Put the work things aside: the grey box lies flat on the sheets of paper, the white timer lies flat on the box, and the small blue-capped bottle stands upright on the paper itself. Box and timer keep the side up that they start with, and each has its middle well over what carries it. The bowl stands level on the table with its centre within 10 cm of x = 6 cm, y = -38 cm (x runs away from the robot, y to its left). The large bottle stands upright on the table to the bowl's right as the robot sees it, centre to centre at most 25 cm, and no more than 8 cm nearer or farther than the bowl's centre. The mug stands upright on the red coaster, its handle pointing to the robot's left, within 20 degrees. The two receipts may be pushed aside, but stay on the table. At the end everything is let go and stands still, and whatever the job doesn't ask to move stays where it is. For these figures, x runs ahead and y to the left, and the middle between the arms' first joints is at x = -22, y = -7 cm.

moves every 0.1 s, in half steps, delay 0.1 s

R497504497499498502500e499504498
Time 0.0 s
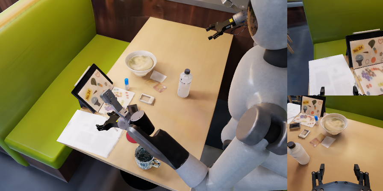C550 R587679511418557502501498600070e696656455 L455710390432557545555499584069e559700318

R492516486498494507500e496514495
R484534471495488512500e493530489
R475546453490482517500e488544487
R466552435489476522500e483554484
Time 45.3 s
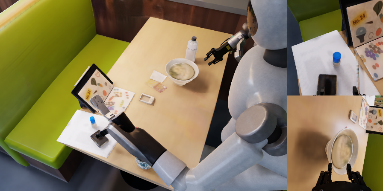C550 R587708486428567483431428509035e698654451 L455734395456581540567500574068e540687316

L599490604498492486500e498508554
L600490599492492488500
L604486608492492488500
L610484615494492487500
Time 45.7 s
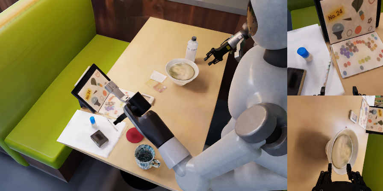C550 R587708486428567483431428509035e698654451 L474733413461586533561497579068e543692329

L608486614496492486500
L604490606496492485500e429438538
L600492601496492485500e345364503
L564494559484490494500e365358522
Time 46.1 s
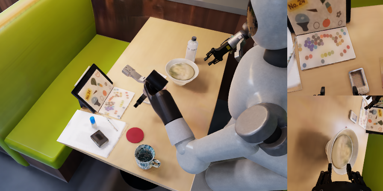C550 R587708486428567483431428509035e698654451 L497730437471590532556489582068e543690347

L553496550482488496500e420384557
L530490542490494503500
L529490538496498501500
L517498518e494476522
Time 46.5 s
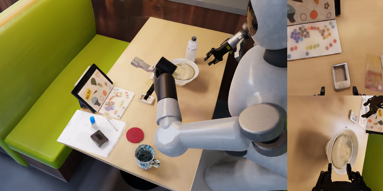C550 R587708486428567483431428509035e698654451 L508729447473594522550494586068e528671354

L500496508
hold
hold
hold
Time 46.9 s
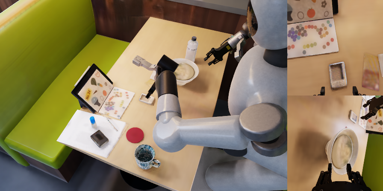C550 R587708486428567483431428509035e698654451 L509729448473594521550495586068e527669356

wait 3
L495518505
L490536509
L486554508
L484562511e503492518
L488554508e501486518
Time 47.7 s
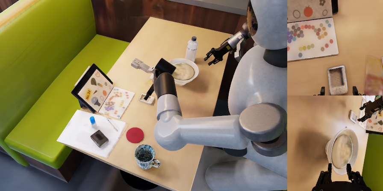C550 R587708486428567483431428509035e698654451 L507737451473594522550494586068e529670358

L485536504
L489530507
L491530506
L496520501
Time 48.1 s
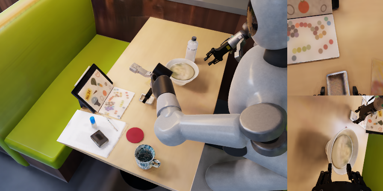C550 R587708486428567483431428509035e698654451 L505745453472594522550494587068e529669361

L501508498
hold
hold
hold
L500502500500502500460
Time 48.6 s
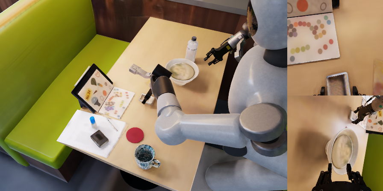C550 R587708486428567483431428509035e698654451 L504747453473594522550495587068e530669362

L500500500500502500460
L499500498500500500460
L499500498500500500460
L500500500500500500460
